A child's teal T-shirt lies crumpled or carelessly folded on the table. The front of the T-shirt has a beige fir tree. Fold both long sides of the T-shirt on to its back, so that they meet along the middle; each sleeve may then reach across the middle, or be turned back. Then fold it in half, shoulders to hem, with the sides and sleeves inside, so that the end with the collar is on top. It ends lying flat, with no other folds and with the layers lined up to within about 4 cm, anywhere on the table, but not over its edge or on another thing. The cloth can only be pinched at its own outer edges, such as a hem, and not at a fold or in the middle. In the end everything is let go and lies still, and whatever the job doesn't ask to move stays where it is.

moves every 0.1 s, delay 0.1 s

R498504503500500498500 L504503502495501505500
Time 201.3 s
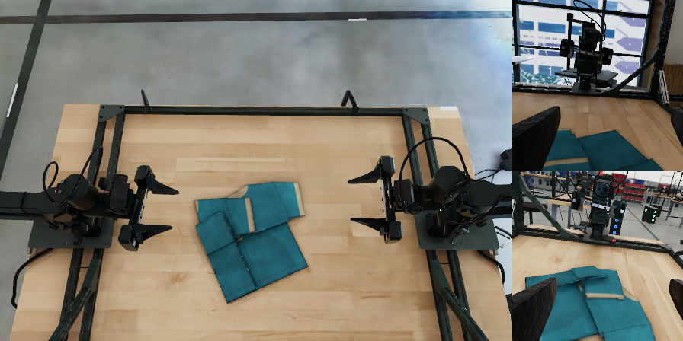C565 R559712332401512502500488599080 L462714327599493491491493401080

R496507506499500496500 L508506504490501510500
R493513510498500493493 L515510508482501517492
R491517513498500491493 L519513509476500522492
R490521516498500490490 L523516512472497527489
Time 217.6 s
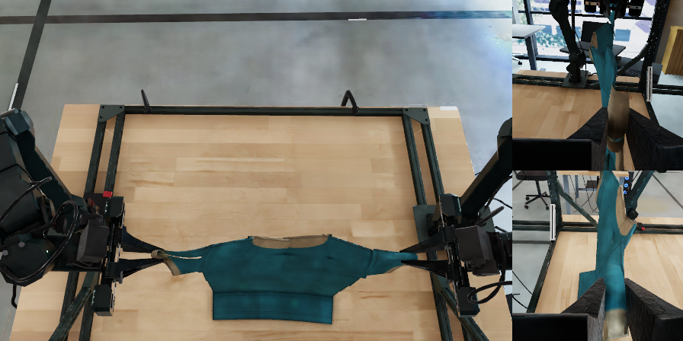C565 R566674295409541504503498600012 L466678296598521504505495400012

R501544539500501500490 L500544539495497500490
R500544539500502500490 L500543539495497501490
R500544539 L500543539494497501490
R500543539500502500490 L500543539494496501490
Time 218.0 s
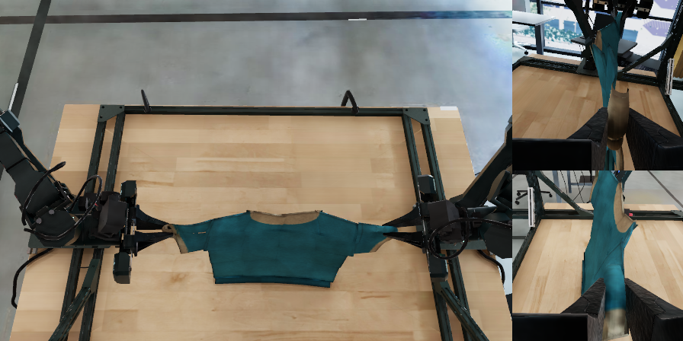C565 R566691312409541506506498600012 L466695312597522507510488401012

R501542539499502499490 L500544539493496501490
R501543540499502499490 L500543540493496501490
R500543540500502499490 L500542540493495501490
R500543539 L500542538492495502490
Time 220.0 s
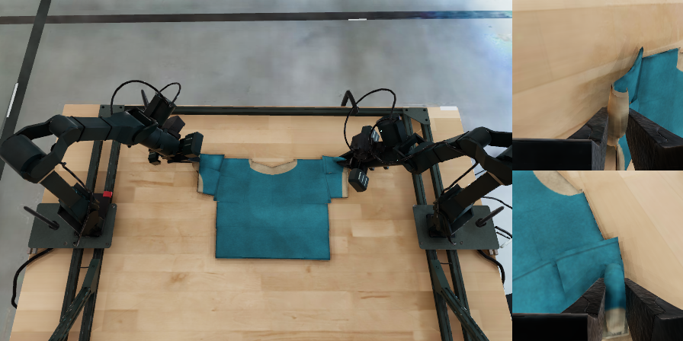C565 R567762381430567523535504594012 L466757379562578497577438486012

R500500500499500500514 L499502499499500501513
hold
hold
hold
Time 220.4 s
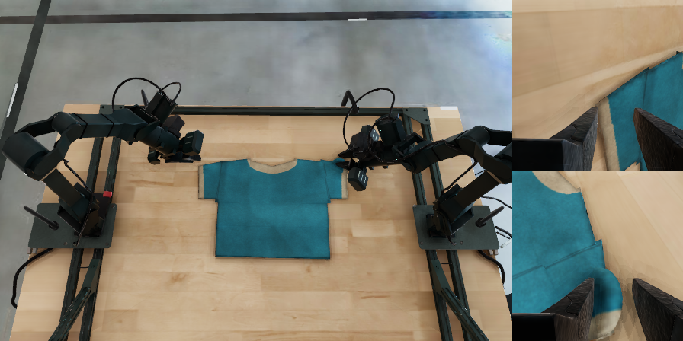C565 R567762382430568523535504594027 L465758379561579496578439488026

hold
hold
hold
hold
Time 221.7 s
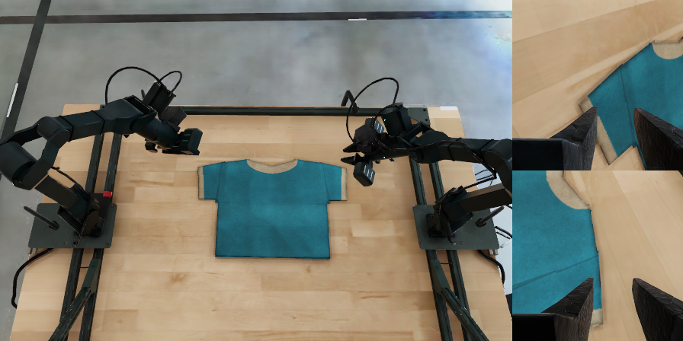C565 R567751380433572519530503595027 L466748379559580498574444461026

R481481500499491491500 L524488501528530503500
R480487501499491491500 L525495500527530504500
R480491501499491492500 L525498501527531504500
R481500500498492493505 L523506500525529504505
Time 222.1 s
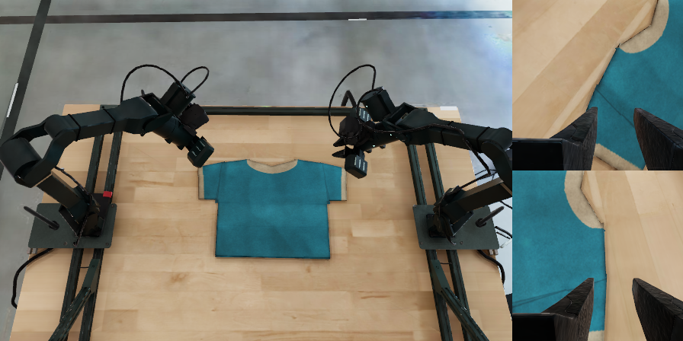C565 R560745380440580510518502598027 L476744380556583503549470418026

R482507500498492494505 L522511501523527504505
R487510501499494495500 L516513501516520503500
R491508501499496496500 L512510501512514502500
R496504501 L505506500506507501500
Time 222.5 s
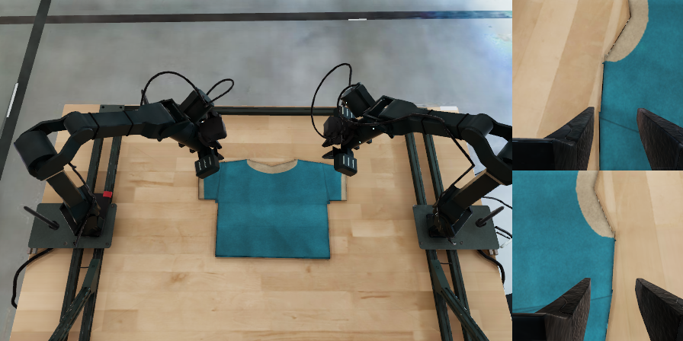C565 R553747380446584502509503600032 L484748380554584507518496402030

L501502500
hold
hold
hold
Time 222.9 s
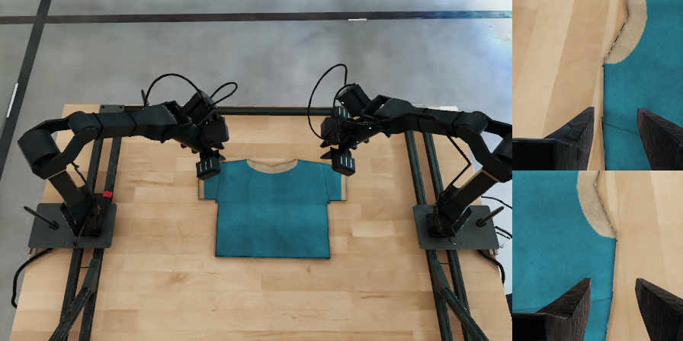C565 R553748381448585501508504600032 L485749380553584508514500401030

R497508500500501500500 L504508501
R493515501500503501500 L509515502
R488526501500505500500 L515525503
R485532502500506500500 L518531504
R486531501500505500500 L517530503
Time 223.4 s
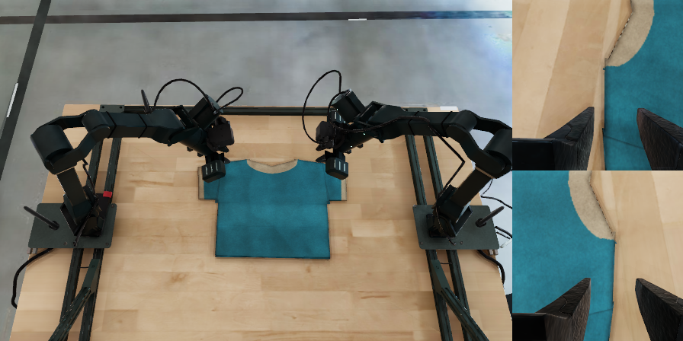C565 R549757381448585504513503599032 L490758381553584507514500401030

R489526501500503500500 L514525503
R493518501 L509517502
R496513500 L505511502
R498506500500500500469 L502507501500500501468
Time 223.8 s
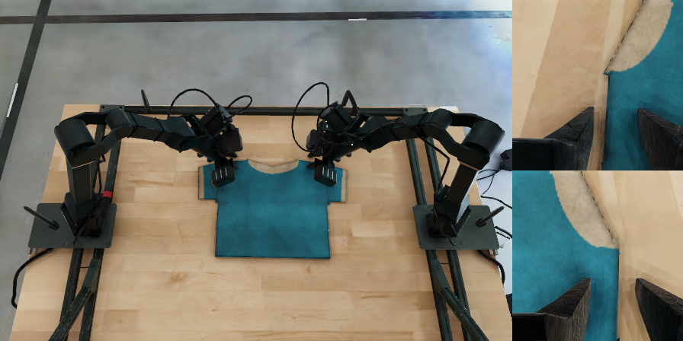C565 R546764381448585506516503599032 L494764381554584507514500401031

R500504500500500500468 L501505500500500501468
R501502501500501499480 L498504502501499501479
R502503499499501499489 L497503499500500501488
R502504499499500499489 L497504499500500502488
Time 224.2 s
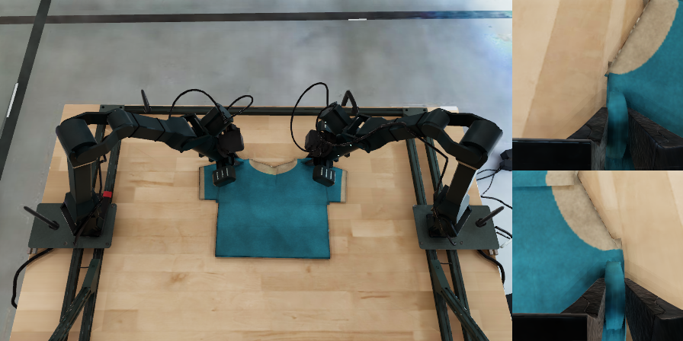C565 R545764381446584506516503599012 L495764381555583508514500401012

R503504499500500499489 L497504499500500502488
R502503499 L497504500
R502503499 L497504500
R502503499 L497504499
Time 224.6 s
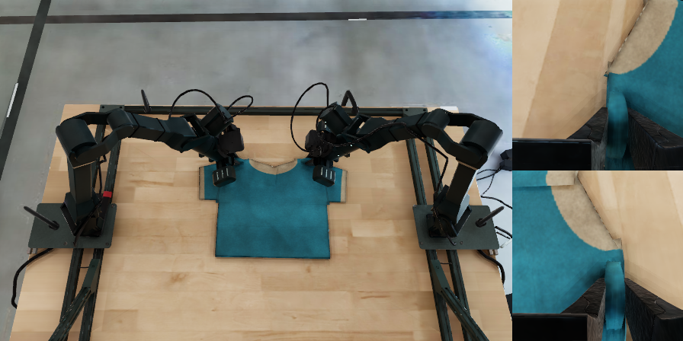C565 R545764381446584506516502599012 L495764381555583508514500401012

R502503499 L497504499
R502503499 L497505499
R502503499 L497505499
R502502499 L497504499
R502502500 L497504499
R502503499 L497504499
R502503499 L498504499
R502503499 L497504499
R501503499 L497504500
R502503499 L497505499
R502497499 L497498499
R502491499 L497493498
R501478495498500500490 L498480495498500500490
R499467492497499502490 L499468493496501498490
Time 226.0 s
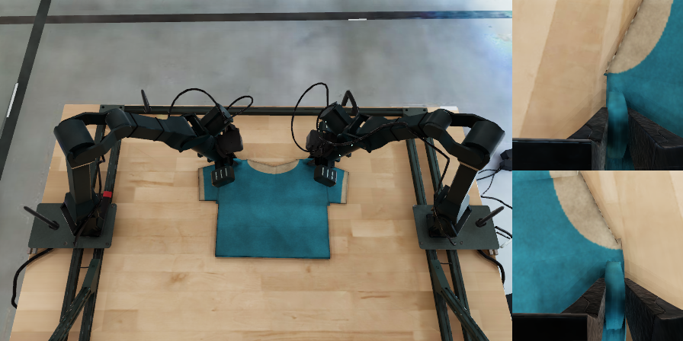C565 R546762381448586506516503599012 L493762380552585507514500401012

R497455486496498506490 L500455487494503495490
R497450480495497507490 L500449480492503494490
R496445475495496507490 L499445475491503494490
R497444473495496507490 L499444473491504495490
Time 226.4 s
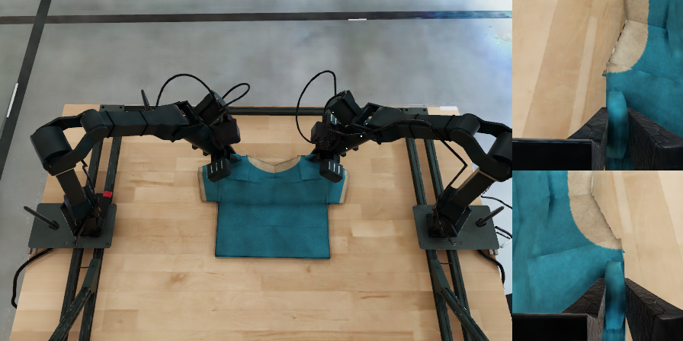C565 R545746375443582499513510599012 L493745375558581498511490401012

R498444471495497507490 L498444472493504495490
R498444471496497506490 L498444472494503495490
R498444470497497505490 L497446471494503496490
R499446469497498505490 L497446471494503496490
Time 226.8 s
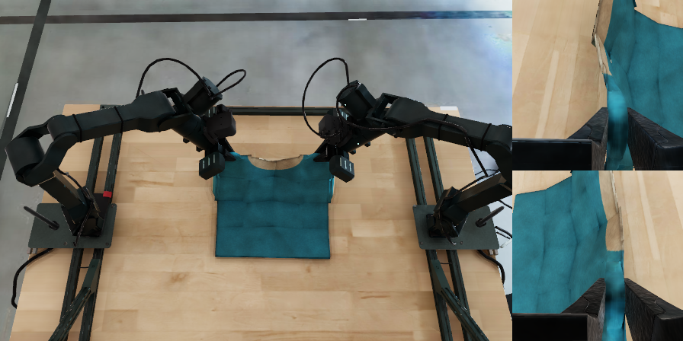C565 R544724364437577492508517598012 L493723364563577487505480402012

R499447467497498505490 L496446469495502496490
R500447466496497505490 L496446468495502496490
R500448465497497505490 L495448466495502496490
R500448463497498505490 L495449465495502495490
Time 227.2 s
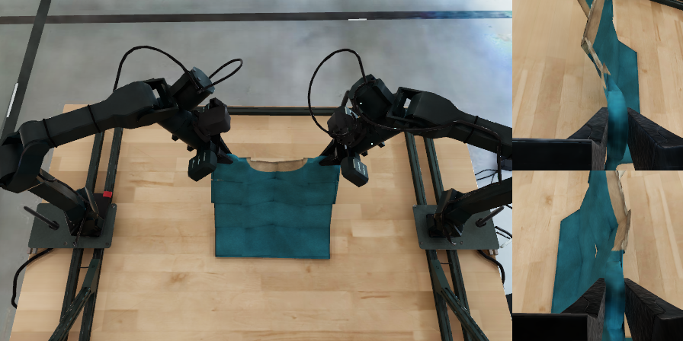C565 R543700350432572486503522598012 L492699349567571479500472404012

R500450461497498506490 L495450463495502495490
R501451461497498506490 L495450462495503496490
R500453459497497505490 L495453460494503496490
R500454457497498505490 L495454458494502495490
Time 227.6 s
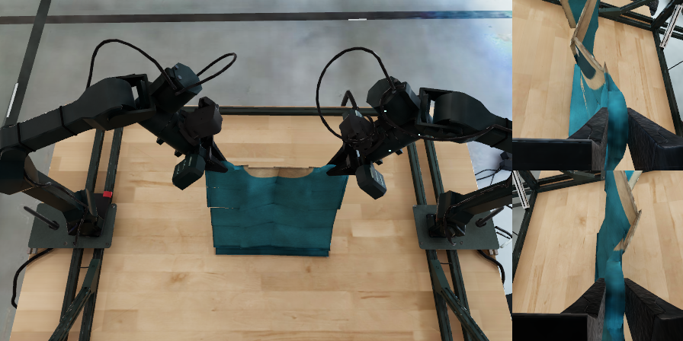C565 R542681334428567481498525597012 L491679334570565471494465406012

R500456454497498505490 L495456456495502495490
R500459453497498505490 L494457455495502495490
R500461452496498506490 L495461453495502496490
R500463450496498506490 L495464451494502496490
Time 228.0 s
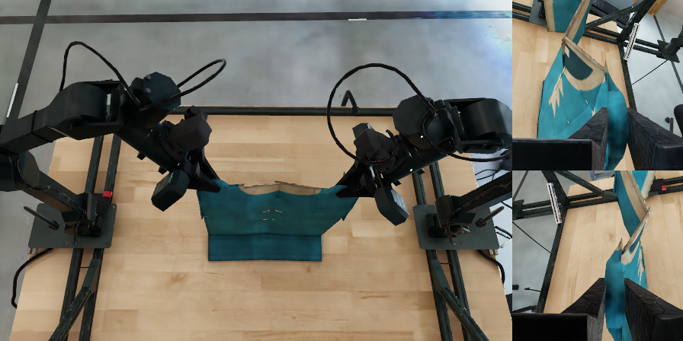C565 R542667317425562478494527596012 L489664318573559466489460409012

R499467447496498506490 L495468448494502496490
R500470446496498505490 L494470447494502495490
R500475444496498505490 L494475445494502495490
R500478443495498506490 L494479444493502495490
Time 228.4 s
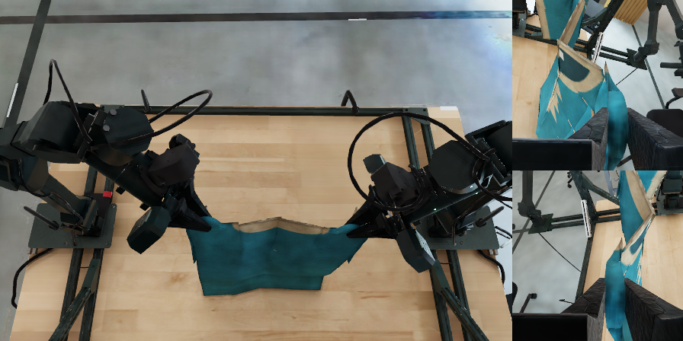C565 R541655295421556473489530595012 L487652296575552459484454413012

R500483445495499505490 L495484446494502496490
R499486448495499505490 L495487448494501496490
R499490460497499504490 L496491461496501497490
R500493472497499503490 L498494472497501497490
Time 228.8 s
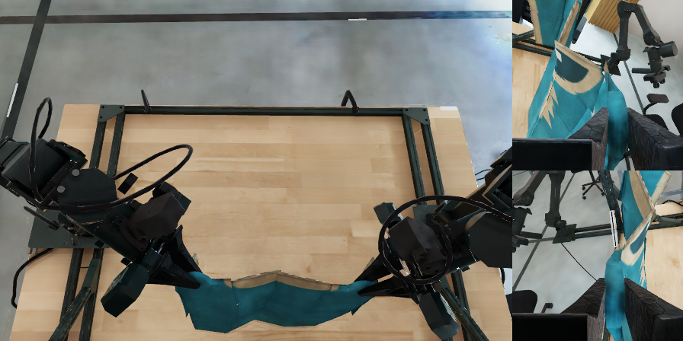C565 R541650273418549469485533593012 L486646274577544454479449417012

R500495487 L499496488
R501497496 L499499495
R500498501
hold
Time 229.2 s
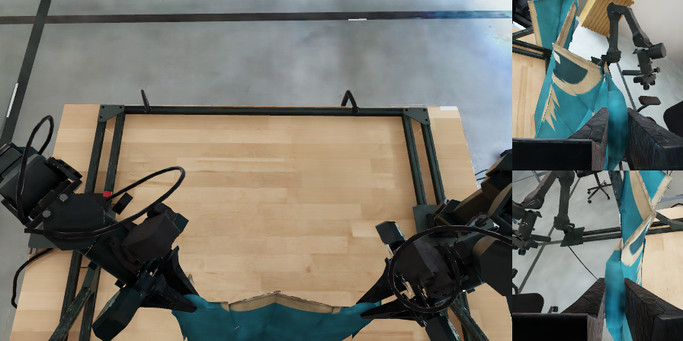C565 R541649268418547468484534592012 L485645269577541452477448418012

hold
R501498500
R501498500
hold
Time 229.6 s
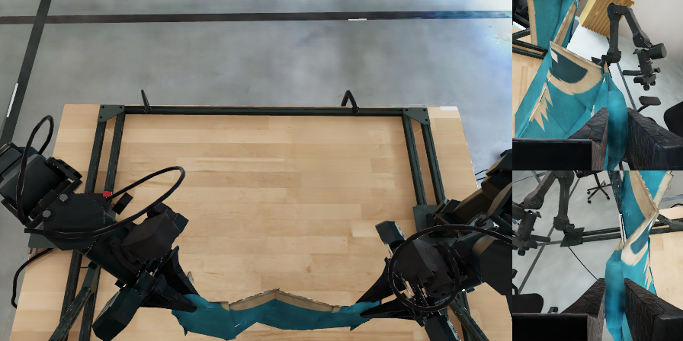C565 R541648268418547468484535592012 L485645269577541452477448418012

hold
hold
hold
hold
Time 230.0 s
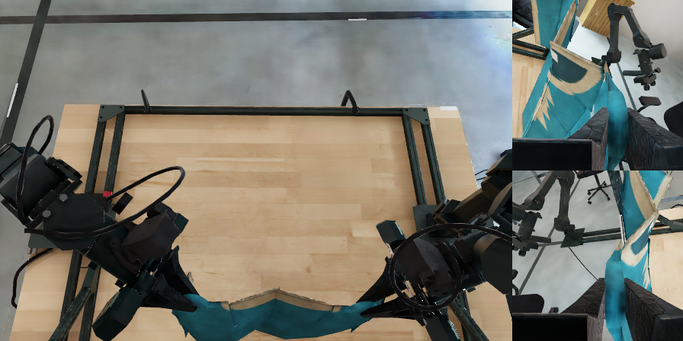C565 R541648268418547468484535592012 L485645269577541452477448418012

hold
hold
hold
hold
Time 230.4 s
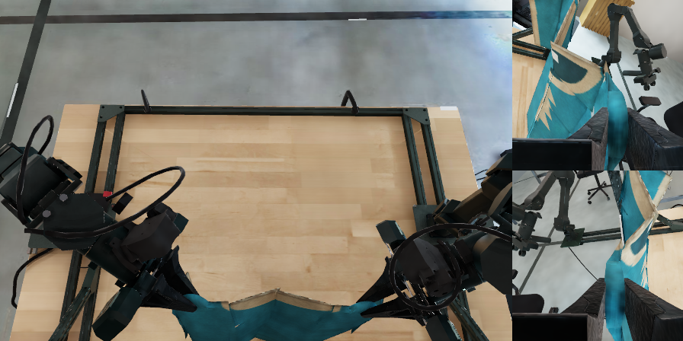C565 R541648268418547468484535592012 L485645269577541452477448418012

hold
hold
hold
hold
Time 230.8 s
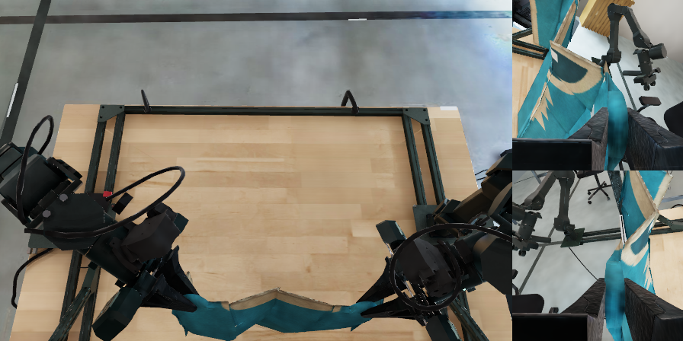C565 R541648268418547468484535592012 L485645269577541452477448418012

hold
hold
hold
hold
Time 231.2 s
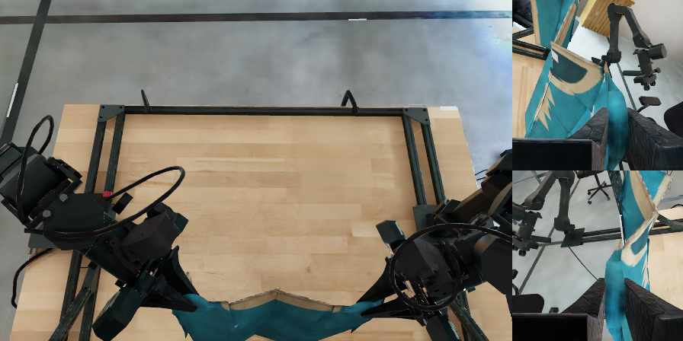C565 R541648268418547468483535592012 L485645269577541452477448418012

hold
hold
hold
hold
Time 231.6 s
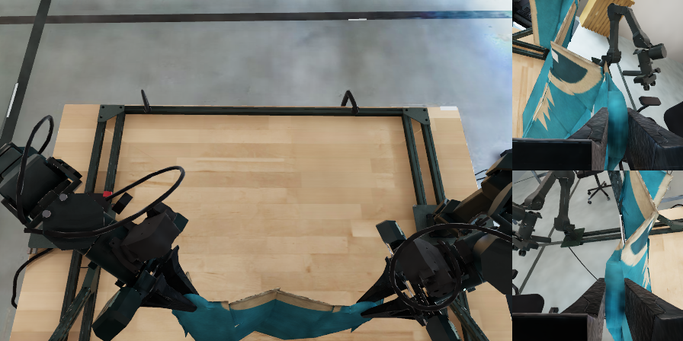C565 R541648268418547468483535592012 L485645269577541452477448418012

hold
hold
hold
hold
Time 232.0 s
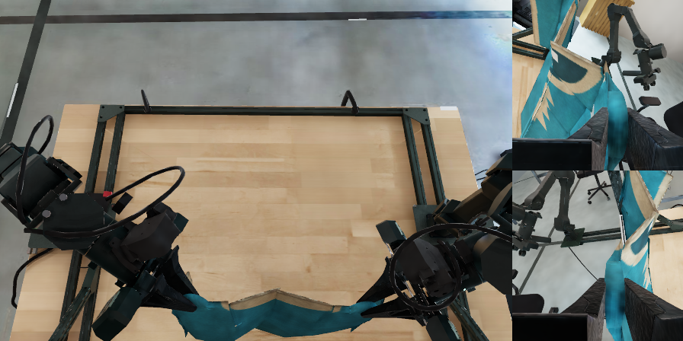C565 R541648268418547468483535592012 L485645269577541452477448418012

hold
hold
hold
hold
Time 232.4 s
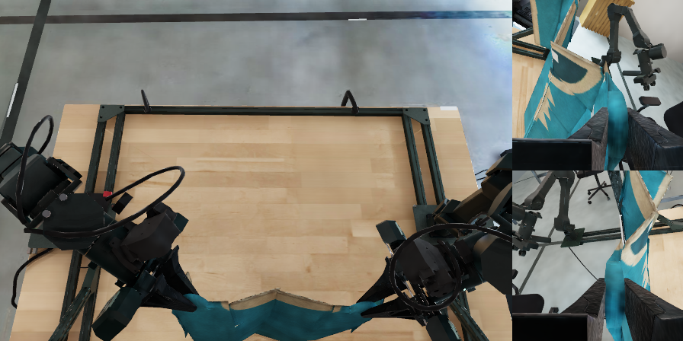C565 R541648268418547468483535592012 L485645269577541452477448418012

hold
hold
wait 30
R501501502 L500501503502499500490
R502500504500500499490 L499501506503498499490
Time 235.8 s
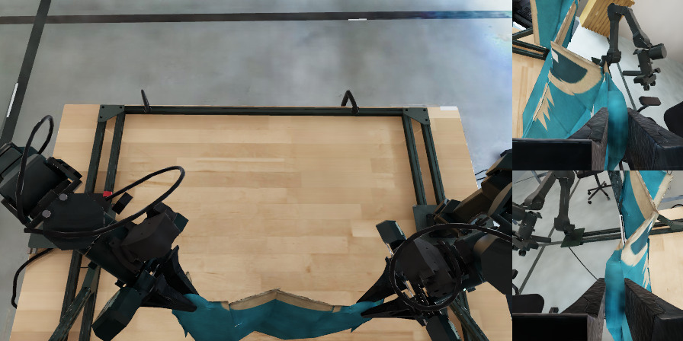C565 R541648268418547468484535592012 L485645269578541452477448418012

R504500509500500498490 L497501509506497498490
R506500512500500497490 L496502511509496498490
R507500513 L495501513509495497490
R507500513500500498490 L495501514509495497490
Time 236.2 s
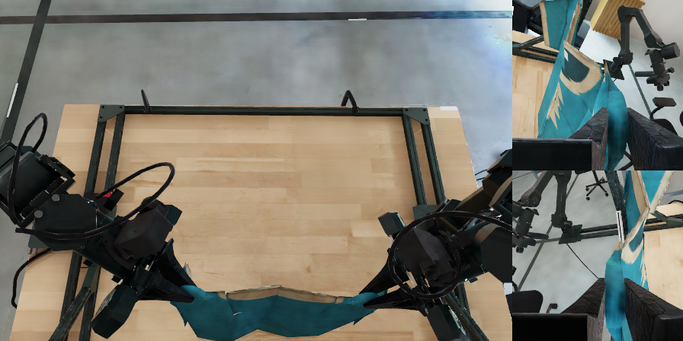C565 R543648272419549468485535593012 L484646273580544460480456412012

R505500510 L497503511507497498490
R504501507500500498490 L497501508505498499490
R501501504 L499501504503499499490
hold
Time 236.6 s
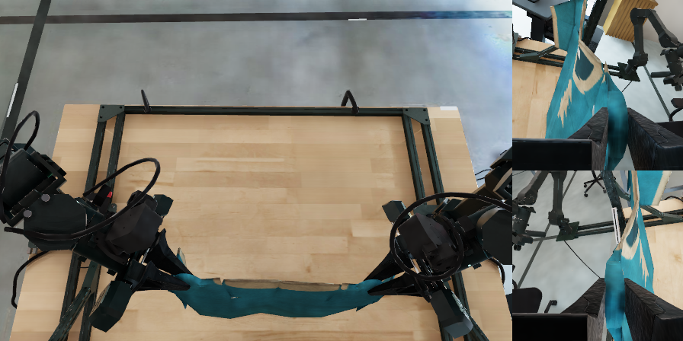C565 R545648276420551468486535592012 L482646276583545467482465408012

hold
hold
hold
hold
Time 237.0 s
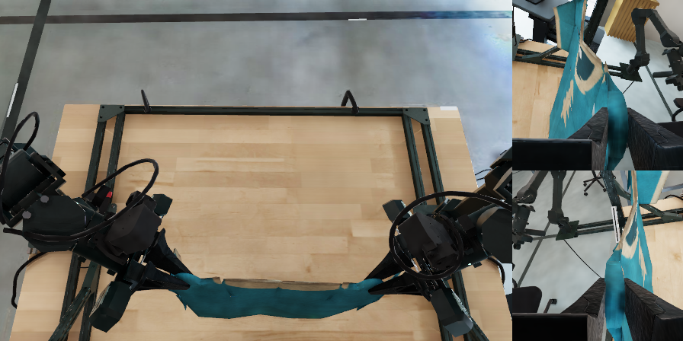C565 R545648276420551468486535592012 L482646276583545467482466408012

hold
hold
hold
hold
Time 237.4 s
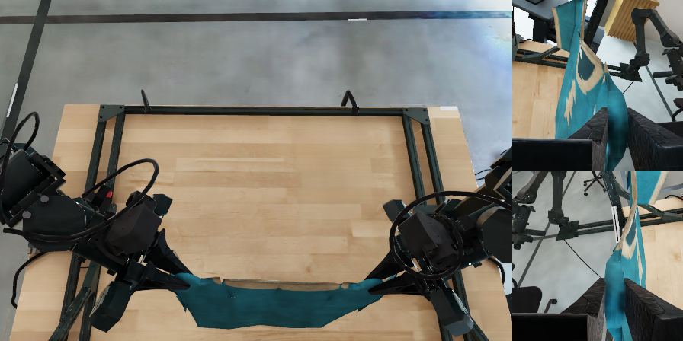C565 R545648276420551468486535592012 L482646276583545467482466408012

hold
hold
hold
hold
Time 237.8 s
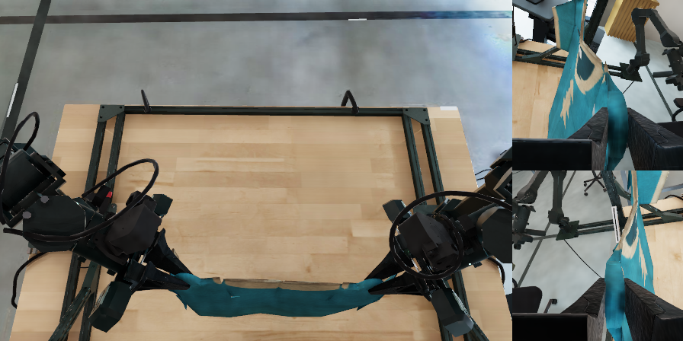C565 R545648276420551468486535592012 L482646276583545467482466408012

hold
hold
hold
hold
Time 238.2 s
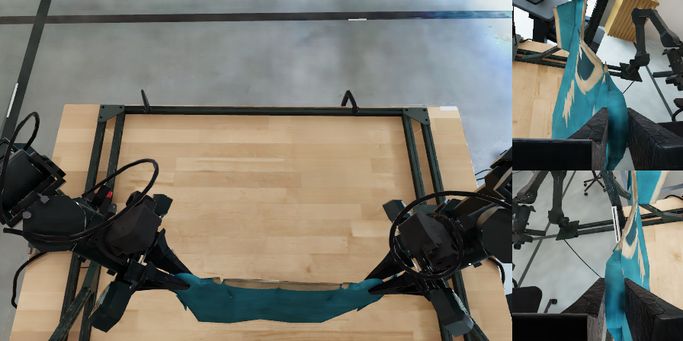C565 R545648276420551468486535592012 L482646276583545467482466408012

hold
hold
hold
hold
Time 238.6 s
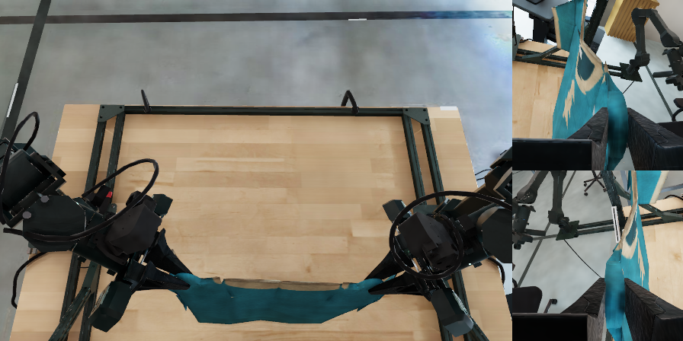C565 R545648276420551468486535592012 L482646276583545467482466408012

hold
hold
hold
hold
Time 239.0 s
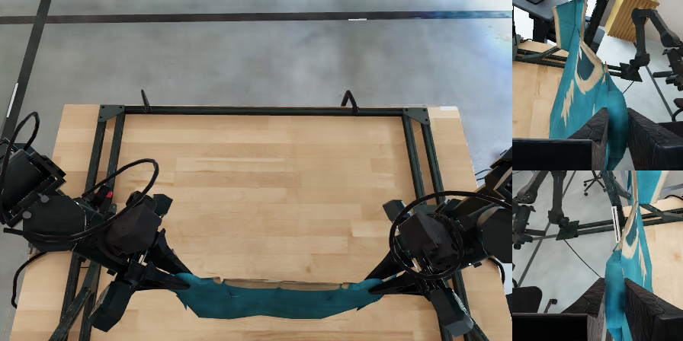C565 R545648276420551468486535592012 L482646276583545467482466408012

hold
hold
hold
hold
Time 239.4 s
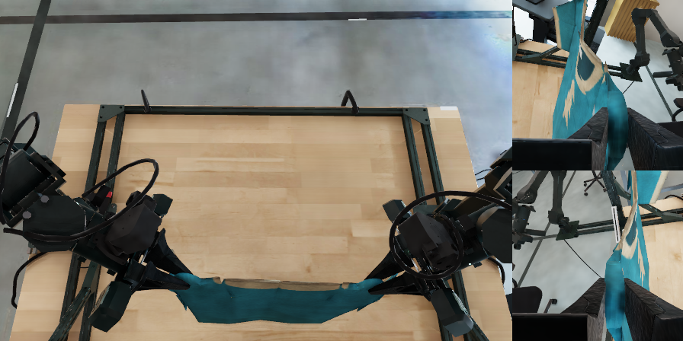C565 R545648276420551468486535592012 L482646276583545467482466408012

hold
hold
hold
hold
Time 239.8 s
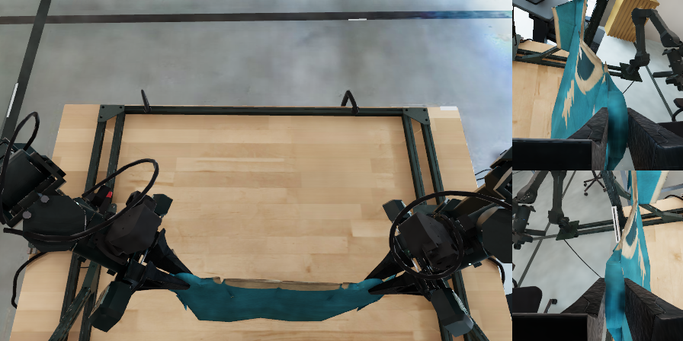C565 R545648276420551468486535592012 L482646276583545467482466408012

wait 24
R501500507501501500490 L500499508501499500490
R500499516503502500490 L500501516502498501490
R500503530505502499490 L500505530505497501490
R501506539507502498490 L501509539507497502490
R501519545509504497490 L502521545509496504490
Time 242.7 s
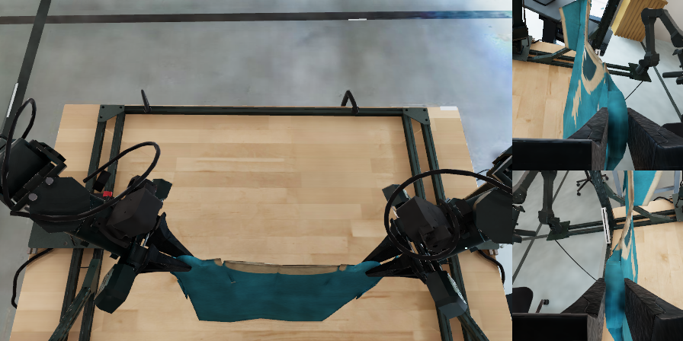C565 R544649287420554473489530595012 L483648287584547473486471405012

R501529546510505496490 L502529547510495505490
R499537547511505495490 L502537547511495506490
R498540548511505494490 L503539547511495507490
R499541548510505494490 L502541547510495508490
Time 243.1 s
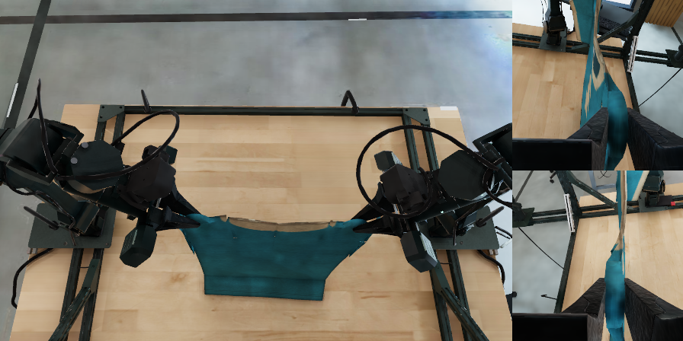C565 R544662306422562486497517598012 L483661307581557486495484401012

R500541547510505494490 L502540547511495507490
R500541547510504495490 L502540547510495506490
R500542547510504495490 L502540547509495506490
R499543545507504496490 L502543545507496505490
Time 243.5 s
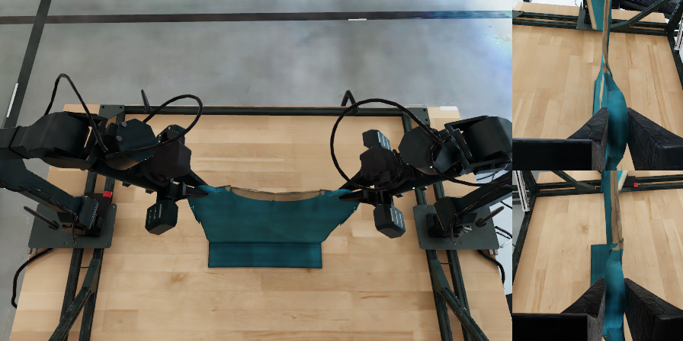C565 R545679326427568500503504600012 L483677326575566500503496400012

R499543543504503498490 L502544544505497503490
R499545542501502499490 L502545543502498502490
R499545542500502499490 L502545542
R499545542 L502546541500498501490
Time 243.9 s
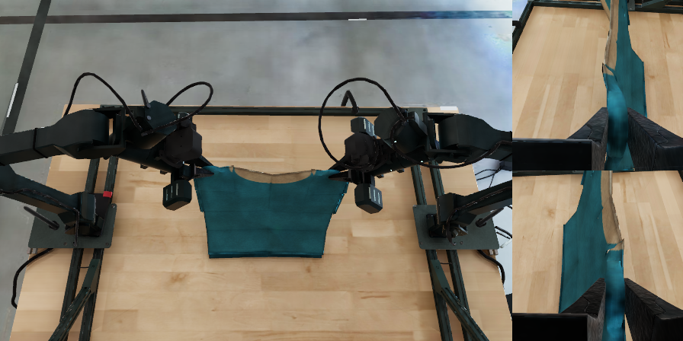C565 R545694341428570504507502600012 L484692342573568504506500400012

R500546542500502499490 L502546541
R499546540 L502546540499498501490
R499547541500503499490 L502547541499497501490
R499546540499503498490 L502548540499497502490
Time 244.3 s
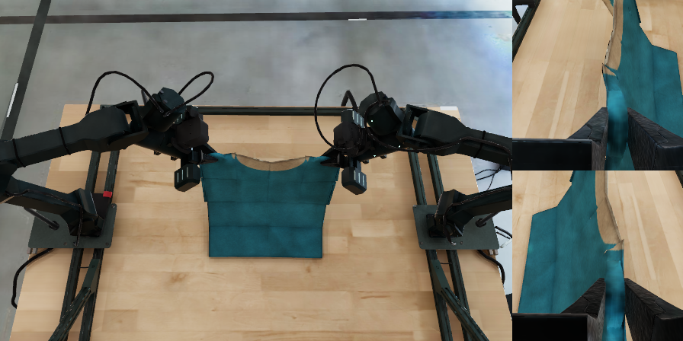C565 R545712357429570505510503599012 L484711358572569506509499400012

R499547540499504497490 L502548540499496503490
R499548539499504497490 L503548539499496503490
R499549539500504497490 L503549539499496503490
R499547538500504497490 L502548538500496504490
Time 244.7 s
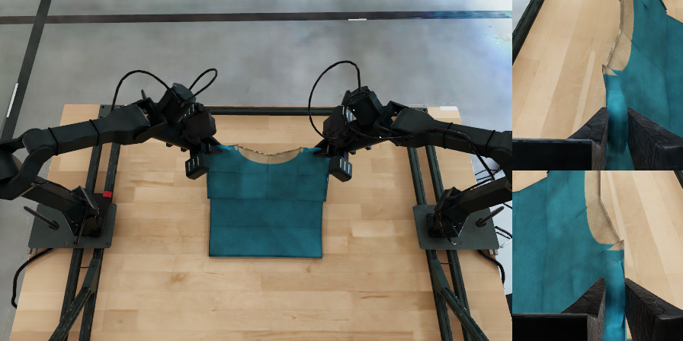C565 R544734375432573508517505599012 L485732376569572509515498401012

R499547538499504496490 L502547538500496504490
R499543536499504495490 L502544535499496506490
R499540533499504493490 L503540533499496507490
R499535530499504492490 L503534530499496508490
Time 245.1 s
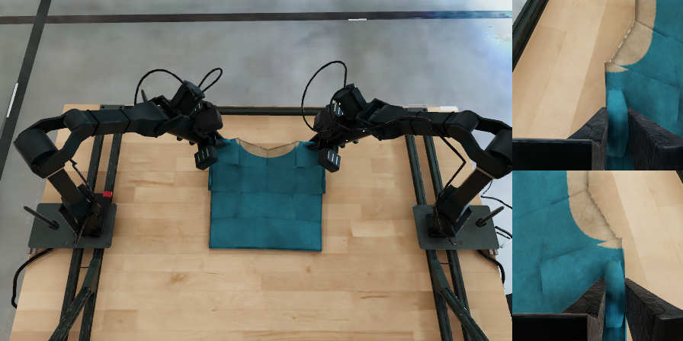C565 R544751389438578511522505597012 L485750390563577512521498402012

R498531528499505491490 L502532528499496509490
R500527519498504492490 L500527519499496508490
R501522512498502494490 L499523512498497507490
R501513504498500497517 L497516503498499505516
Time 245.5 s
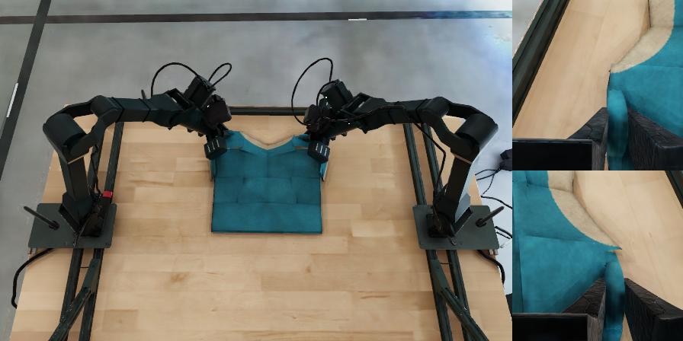C565 R543759398445582514528502596012 L488756400558580516525501403012

R501506499499500498517 L496511498498500503516
R501502498499500499514 L496507497499500502513
R501502498 L496508494498500502500
R501502498 L496508494498501503500
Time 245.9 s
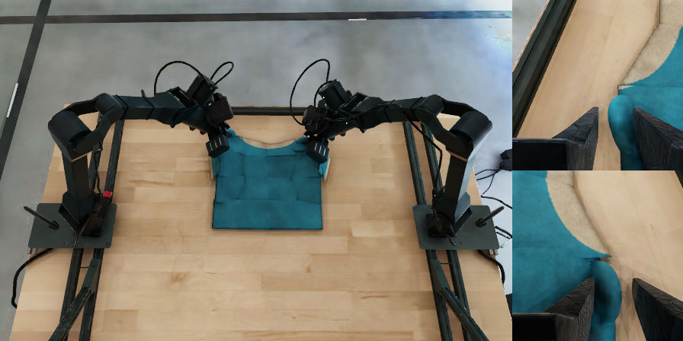C565 R543761398446583513527503596027 L488757402557580517526502404024

R501502498 L496509495498501503500
R501502499 L496508495498500502500
R501502499 L495509495498500503500
L496509495498500503500
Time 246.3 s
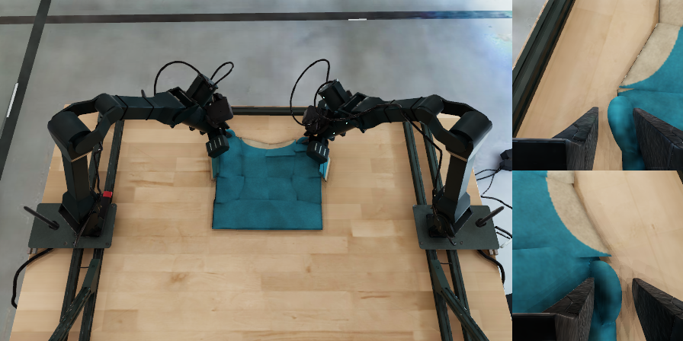C565 R543761398446583513527503596027 L488757402557580517526502404024

L496508495498500502500
L496508494498501502500
L496508495498501502500
L496509495498500503500
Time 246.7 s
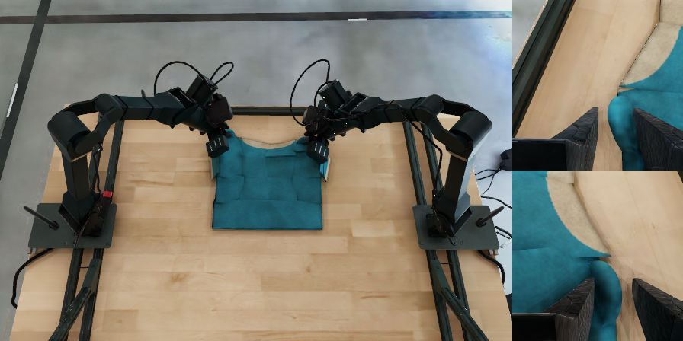C565 R543761398446584513527503596027 L488757402557580517526502404024

L496508495498500503500
L496508496498500502500
L496509495498500502500
L496509495498500503500
